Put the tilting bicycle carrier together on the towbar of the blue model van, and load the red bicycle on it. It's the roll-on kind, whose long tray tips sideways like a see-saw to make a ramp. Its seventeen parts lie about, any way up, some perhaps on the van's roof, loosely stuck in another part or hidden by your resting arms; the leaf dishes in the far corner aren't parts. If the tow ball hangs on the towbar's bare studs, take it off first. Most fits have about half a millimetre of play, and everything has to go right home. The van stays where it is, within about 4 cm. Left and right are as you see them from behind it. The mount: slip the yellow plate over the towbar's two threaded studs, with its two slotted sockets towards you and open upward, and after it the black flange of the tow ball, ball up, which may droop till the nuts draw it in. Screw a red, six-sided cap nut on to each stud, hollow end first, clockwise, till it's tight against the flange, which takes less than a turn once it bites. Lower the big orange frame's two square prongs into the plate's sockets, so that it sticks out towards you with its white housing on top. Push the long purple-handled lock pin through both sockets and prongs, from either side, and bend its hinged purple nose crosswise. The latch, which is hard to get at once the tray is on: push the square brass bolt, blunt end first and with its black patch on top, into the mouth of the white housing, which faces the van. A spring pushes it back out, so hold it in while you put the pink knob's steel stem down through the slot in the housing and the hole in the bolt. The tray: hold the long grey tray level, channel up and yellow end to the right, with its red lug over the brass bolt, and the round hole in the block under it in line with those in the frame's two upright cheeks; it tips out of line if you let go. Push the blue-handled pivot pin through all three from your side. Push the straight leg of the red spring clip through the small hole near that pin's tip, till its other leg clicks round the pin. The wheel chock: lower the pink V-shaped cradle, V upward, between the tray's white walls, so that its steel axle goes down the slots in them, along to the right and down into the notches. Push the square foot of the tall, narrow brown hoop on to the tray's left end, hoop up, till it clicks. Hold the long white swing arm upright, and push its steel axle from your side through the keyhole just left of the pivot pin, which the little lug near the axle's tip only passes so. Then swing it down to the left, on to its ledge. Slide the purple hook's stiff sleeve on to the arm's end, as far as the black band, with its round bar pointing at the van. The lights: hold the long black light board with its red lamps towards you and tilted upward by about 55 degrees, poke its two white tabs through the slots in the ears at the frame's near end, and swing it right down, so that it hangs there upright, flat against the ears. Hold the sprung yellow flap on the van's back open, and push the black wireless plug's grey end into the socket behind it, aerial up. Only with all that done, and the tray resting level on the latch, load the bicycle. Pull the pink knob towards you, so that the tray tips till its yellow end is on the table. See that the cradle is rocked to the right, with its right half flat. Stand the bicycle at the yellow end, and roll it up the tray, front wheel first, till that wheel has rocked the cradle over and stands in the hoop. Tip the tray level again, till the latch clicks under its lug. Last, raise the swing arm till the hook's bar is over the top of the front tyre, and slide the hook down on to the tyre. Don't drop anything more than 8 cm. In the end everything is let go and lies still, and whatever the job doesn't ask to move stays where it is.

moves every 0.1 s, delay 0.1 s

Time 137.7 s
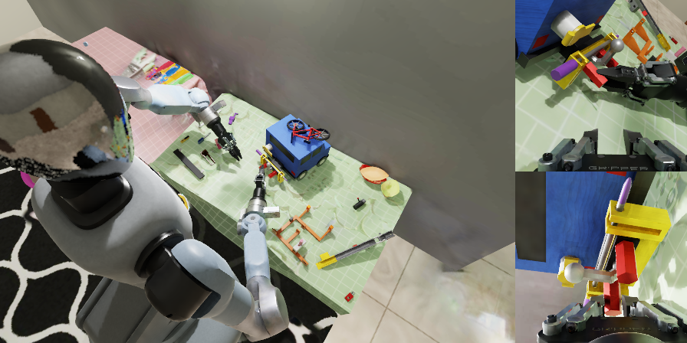C557 R507767433511512599511599487019e504717278 L484764438558553438468445423027e387672433

hold
hold
hold
hold
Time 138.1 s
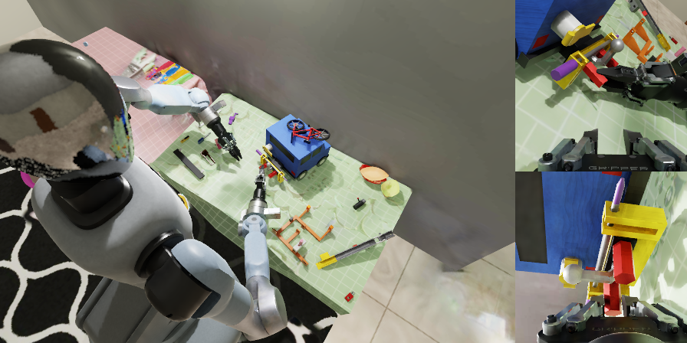C557 R507767433511511599510599488019e503717279 L484764438558553438468445423027e387672433

hold
R499499501500501500514
R497499501500501500514
R496499501497500497511
R497501499493500494500
